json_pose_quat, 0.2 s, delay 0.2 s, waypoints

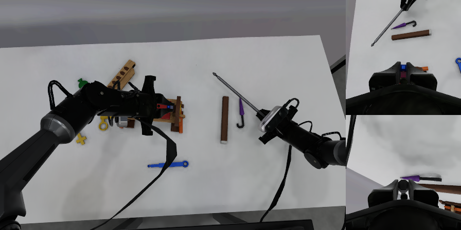R 404 -288 56, 68 33 -66, -65 69 -32, 18. L 386 27 209, 20 -66 -72, -94 8 -33, 9. Camera 177 18 774, 31 -1 -95, -3 -100 0
{"right": {"position": [0.404, -0.288, 0.056], "rotation": [0.412, -0.393, 0.822, 0.001], "gripper": 0.018}, "left": {"position": [0.386, 0.027, 0.209], "rotation": [0.141, 0.583, -0.723, 0.343], "gripper": 0.009}}

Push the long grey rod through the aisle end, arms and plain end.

{"right": {"position": [0.390, -0.255, 0.053], "rotation": [0.432, -0.639, 0.634, 0.060], "gripper": 0.003}, "left": {"position": [0.388, 0.026, 0.205], "rotation": [0.137, 0.583, -0.724, 0.343], "gripper": 0.000}}
